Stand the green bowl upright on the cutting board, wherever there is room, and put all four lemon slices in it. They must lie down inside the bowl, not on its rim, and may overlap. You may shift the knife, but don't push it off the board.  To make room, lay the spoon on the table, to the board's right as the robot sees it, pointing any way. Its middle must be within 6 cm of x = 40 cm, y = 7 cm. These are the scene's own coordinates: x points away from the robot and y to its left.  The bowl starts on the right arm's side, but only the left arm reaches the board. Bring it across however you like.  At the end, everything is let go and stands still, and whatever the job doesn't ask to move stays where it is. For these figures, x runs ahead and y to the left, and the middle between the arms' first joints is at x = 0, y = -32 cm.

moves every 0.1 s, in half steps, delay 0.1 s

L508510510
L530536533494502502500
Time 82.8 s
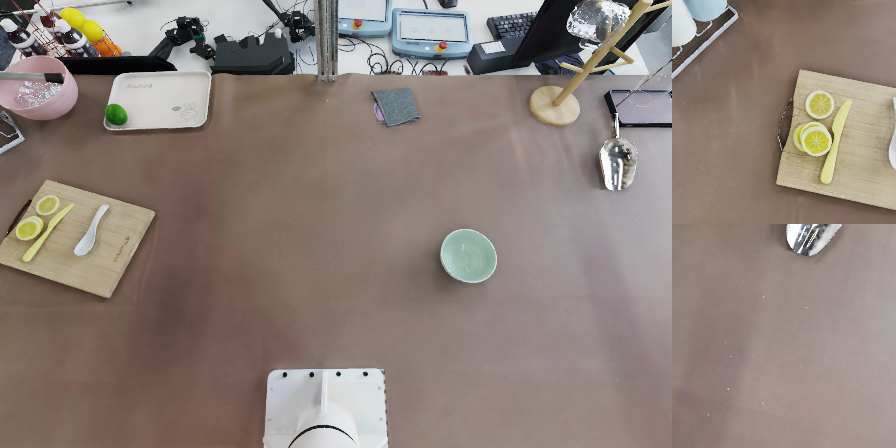C570 R703639291506600503597493525088 L288627301501598518600500492088

L565578563490504504500
L612628595484508505500
L665678613480510505500
L644652591484508505500
L682682582482508503500
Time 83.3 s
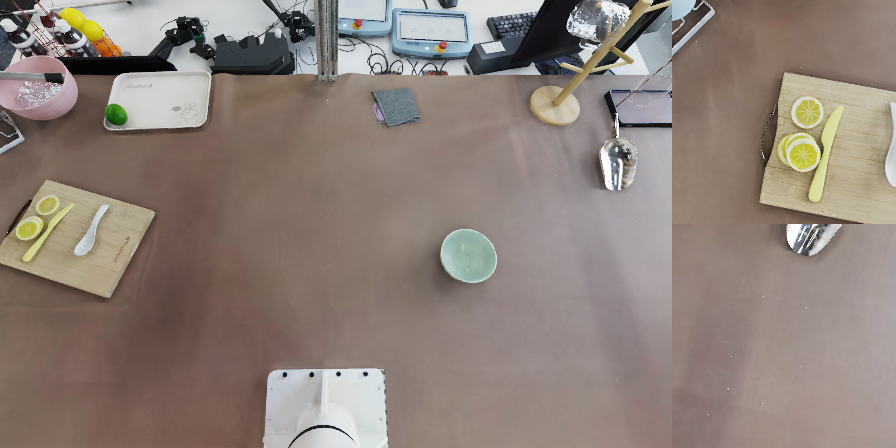C570 R703639291506600503597493525088 L299641311500599512599502489088

L641636554488506503500
L674664544486508501500
L697678527486508499500
L663644517490506498500
L664642502490506498500
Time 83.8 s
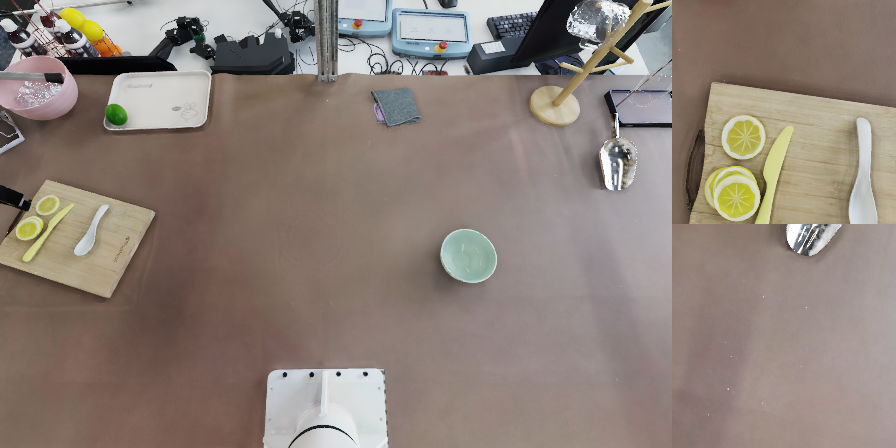C570 R703639291506600503597493525088 L324665320499600504599502485088

L634612494492504498500
L596580494494502498500
L562552495
L534528496
L518514499
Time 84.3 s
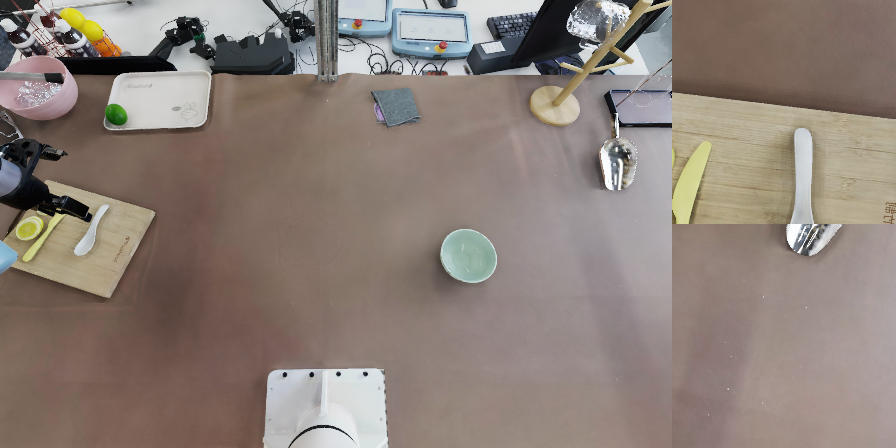C570 R703639291506600503597493525088 L343681319500600500599500483088

L508506500
L504504500
hold
hold
hold
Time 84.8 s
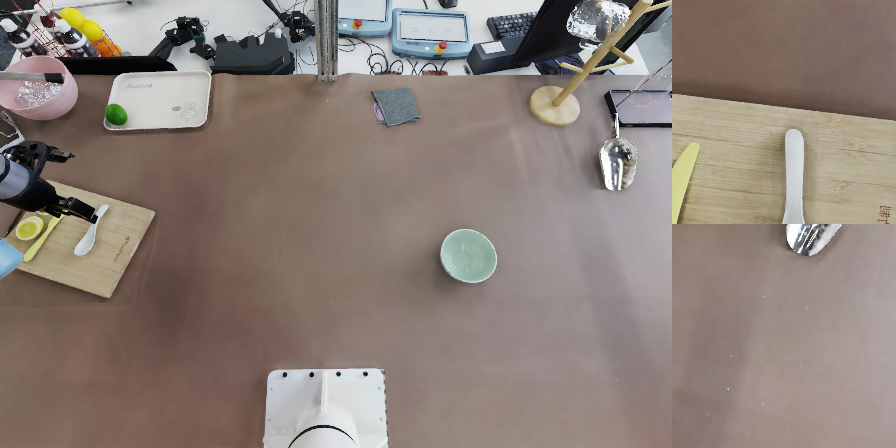C570 R703639291506600503597493525088 L344682319500600500599500483088

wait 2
L498510500500500500460
L498522500500502500460
L498534500500502500460
L498542500
L500536500500500500466
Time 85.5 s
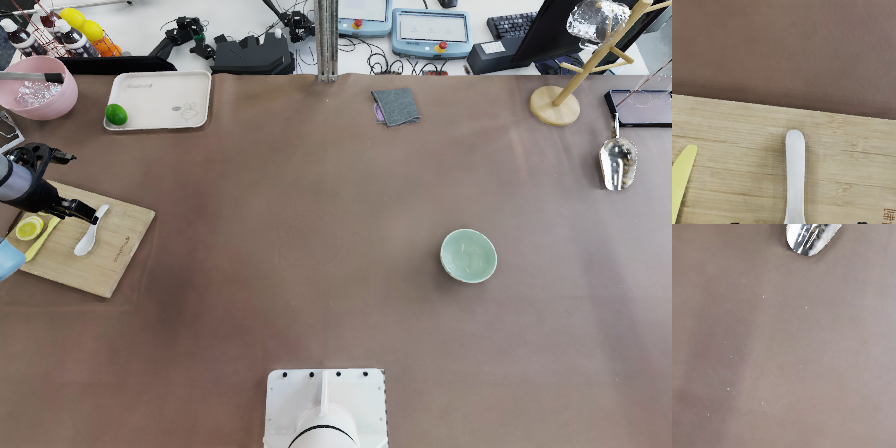C570 R703639291506600503597493525088 L343684319500600500598500483071

L500538500500500500482
L500540500
L500542500
L500544500
L500538500
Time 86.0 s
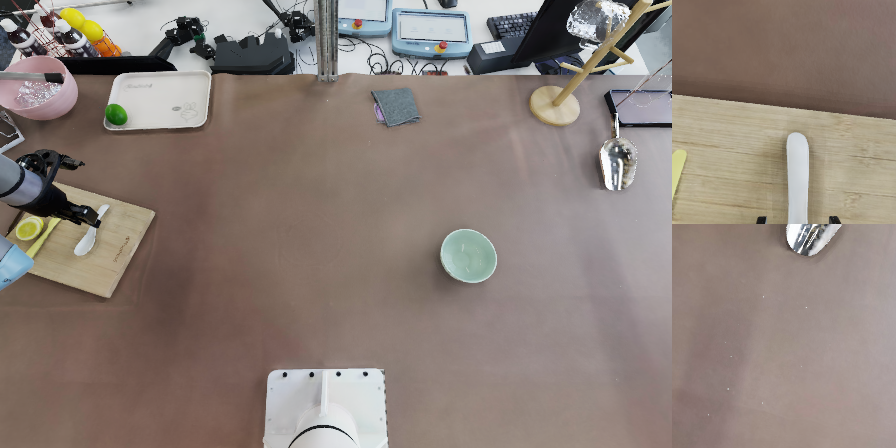C570 R703639291506600503597493525088 L343690319500600500598500482045

L500526500
L500516500
L500508500500500500460
L500504500500500500460
L500502500500500500460
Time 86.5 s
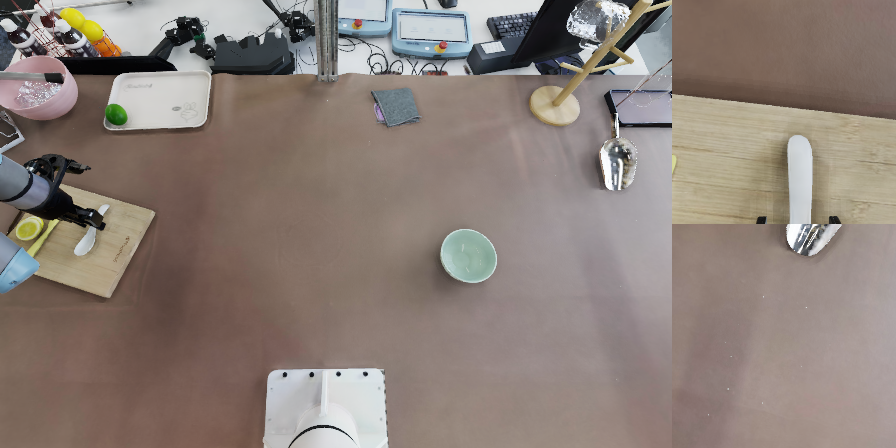C570 R703639291506600503597493525088 L343694319500600500598500482045

hold
L502500500500500500465
L502500500500500500480
L502500500500500500485
L500500500500500500485
